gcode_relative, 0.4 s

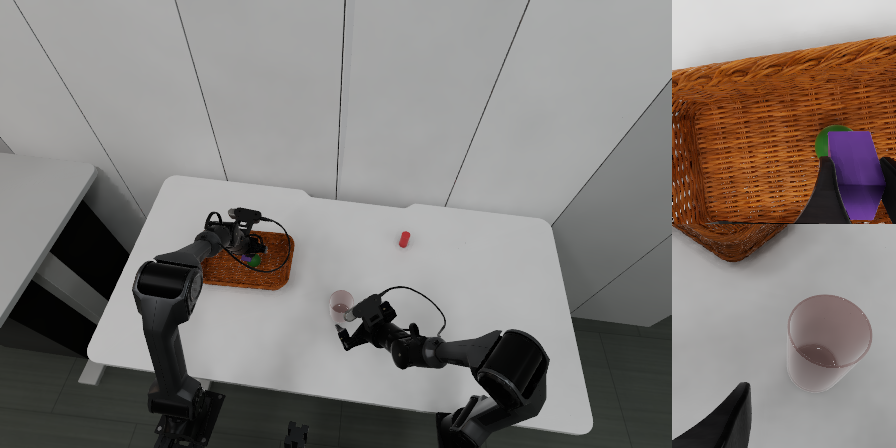R 235 -59 128, 57 46 -68, 63 -78 0, 100. L 426 259 107, 36 -7 -93, -16 -99 1, 29. Camera -122 -8 1079, 56 2 -83, 6 -100 2

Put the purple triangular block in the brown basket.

T1 G91 G1 X0.3 Y0.2 Z0.0
T2 G91 G1 X-2.2 Y55.5 Z-53.3 A0.3 B2.7 C10.3 S0.0
